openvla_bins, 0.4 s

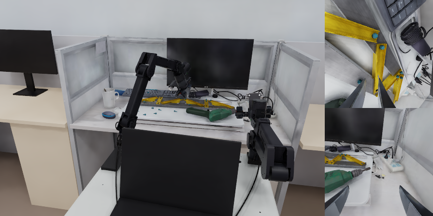R 456 6 1232, 20 -27 94, 98 -2 -22, 88. L 155 -78 1526, 32 67 67, 57 -70 43, 21. Camera 593, 1 -92 -39

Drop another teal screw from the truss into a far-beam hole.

128 128 128 128 128 128 255 132 133 122 92 95 97 63
